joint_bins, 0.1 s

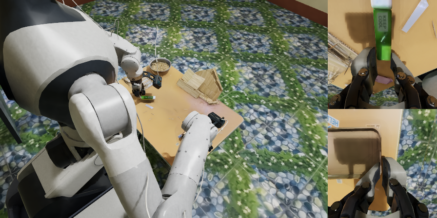R joints -103 -29 77 -119 -37 25 64, 338 -305 43, 34 7 -94, 14 -99 -2, 2. L joints 50 -55 -9 -110 37 32 -76, 277 105 31, 6 -4 -100, -61 -79 0, 20. Camera -68 -560 859, 37 50 -78, 80 -60 0

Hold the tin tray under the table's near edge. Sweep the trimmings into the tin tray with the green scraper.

123 129 131 126 128 128 127 0 124 128 134 127 123 133 132 0
